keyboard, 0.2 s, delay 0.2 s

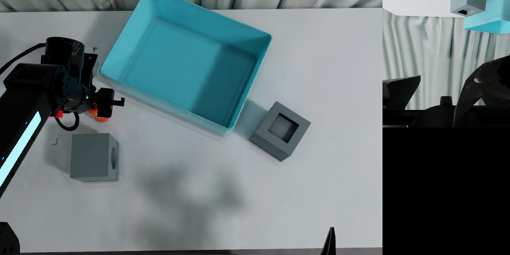R 258 502 -32, 6 9 99, -100 5 5, 97. L -222 695 241, 2 98 21, -99 0 11, 46. Camera 763, 0 96 26, 100 0 0

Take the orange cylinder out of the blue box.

R> a5 f6 w21 k2 e1 j1 L> d1 r1 w1 z26
